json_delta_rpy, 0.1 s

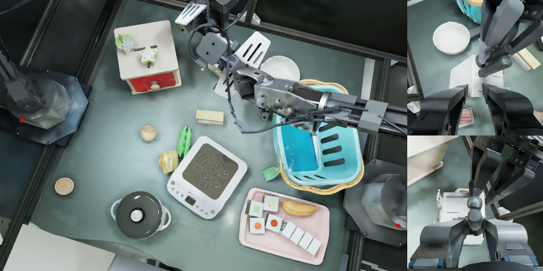R 231 21 145, 66 43 -62, 75 -37 55, 14. L 270 55 137, -22 -55 -81, -90 43 -4, 20. Camera -119 -10 719, 22 6 -97, 27 -96 1

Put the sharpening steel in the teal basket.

{"right": {"position": {"x": -5.0, "y": 1.5, "z": 8.3}, "rotation": {"roll": -0.2, "pitch": 0.3, "yaw": -0.1}, "grip": 0.00}}
